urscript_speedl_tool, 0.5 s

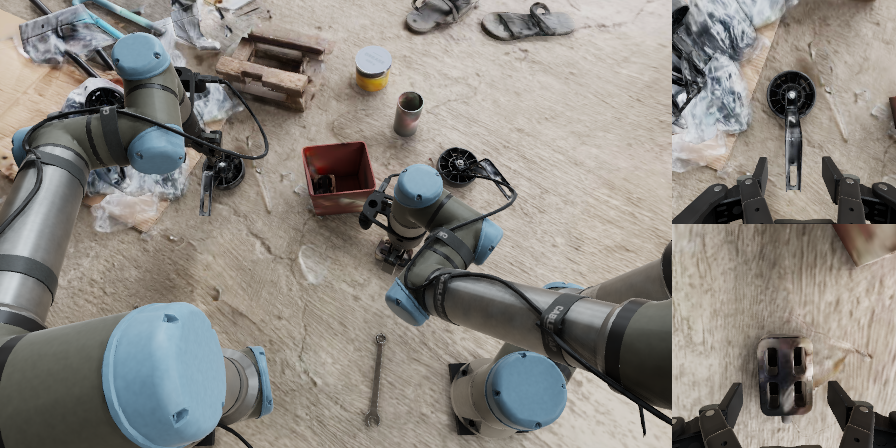R 134 966 358, 0 100 0, 48 0 88, 80. L -293 799 506, -1 100 10, 100 2 -5, 56. Camera 999, -1 91 41, 100 1 0

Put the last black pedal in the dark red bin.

speedl(in_tool([0.001, 0.000, 0.005, 0.00, 0.00, 0.00]), a=5) # right
rq_move(227) # right
speedl(in_tool([0.000, 0.000, 0.000, 0.00, 0.00, 0.00]), a=5) # left
rq_move(91) # left
